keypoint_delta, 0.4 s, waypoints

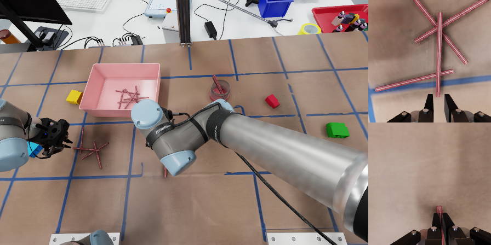R -113 683 195, 0 100 0, 100 0 2, 6. L -511 650 206, 0 100 0, -10 0 -99, 15. Camera 704, -5 91 41, 100 5 0

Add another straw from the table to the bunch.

R499502501505500500496500500 L499510499500499495501499504
